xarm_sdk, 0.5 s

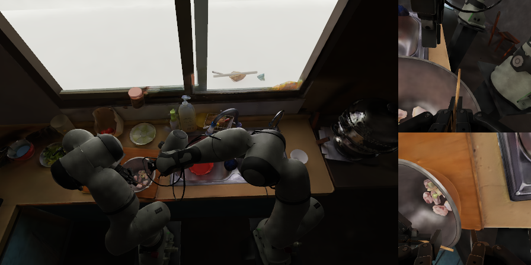R 301 305 139, -20 46 -86, -32 -86 -39, 44. L 265 419 113, -44 -77 -46, -87 24 43, 5. Camera -137 50 1235, 54 0 -84, -3 -100 -2
right.set_servo_cartesian([301.5, 305.3, 139.3, -155.7, 18.4, -11.9])
right.set_gripper_position(426)
left.set_servo_cartesian([264.8, 419.0, 112.5, 136.7, -51.2, -69.4])
left.set_gripper_position(50)

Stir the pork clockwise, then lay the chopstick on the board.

right.set_servo_cartesian([293.0, 325.3, 100.0, -155.6, 18.2, -12.0])
right.set_gripper_position(392)
left.set_servo_cartesian([277.0, 442.5, 146.7, 129.2, -23.0, -43.0])
left.set_gripper_position(3)
